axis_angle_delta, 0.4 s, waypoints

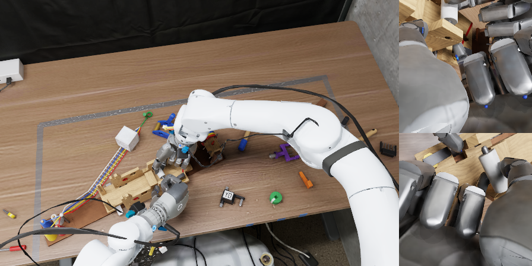R 490 121 75, -55 54 -64, -42 49 77, 18, tips -59 -150 230, -57 -176 231, -30 -145 134, -9 -147 131, 10 -154 122. L 448 109 71, 87 22 -45, 26 -96 3, 37, tips -63 145 225, -63 194 226, -30 153 127, -9 155 123, 10 161 115. Camera 47 80 1131, 46 -9 -88, -19 -98 0

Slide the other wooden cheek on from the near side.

right position: 0.0 0.0 0.0; rotation: 0.67 0.47 -0.58 0.1; gripper: 0.0; thumb: 0.0 0.0 0.0; index: 0.0 0.0 0.0
left position: 0.5 0.1 0.0; rotation: 0.79 0.00 0.61 0.4; gripper: 0.0; thumb: 0.0 0.0 0.0; index: 0.0 0.0 0.0; ring: 0.0 0.0 0.0
